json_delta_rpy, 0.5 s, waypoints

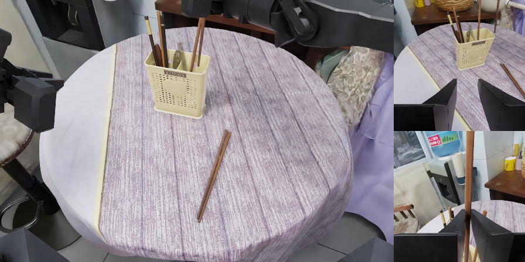R 432 -11 321, 82 53 -22, 48 -84 -25, 4. L 234 239 266, 74 -45 -50, -52 -86 0, 24. Camera -95 2 550, 63 1 -77, 2 -100 1

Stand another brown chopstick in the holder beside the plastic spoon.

{"right": {"position": {"x": 20.6, "y": 26.7, "z": -77.8}, "rotation": {"roll": 1.1, "pitch": -6.7, "yaw": -1.3}, "grip": 0.00}}
